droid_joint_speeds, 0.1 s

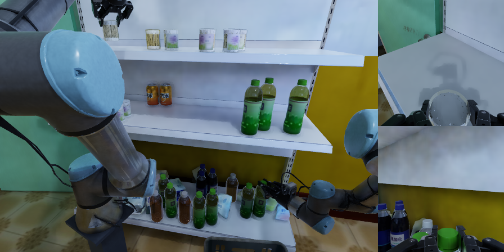R joints 110 -28 90 -58 51 -3, 605 58 233, 51 85 -7, 86 -52 0, 30. L joints -60 -57 -92 -77 120 -207, 297 654 957, 27 72 -63, 93 -36 0, 58. Camera -292 -57 908, 78 48 -40, 52 -86 -1

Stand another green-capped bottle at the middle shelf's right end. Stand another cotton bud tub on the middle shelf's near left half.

[0.17, -0.64, 0.71, -0.09, 0.44, 0.04, 1.00, -0.20, 0.29, -0.02, -0.38, 0.17, -0.22, 0.79]
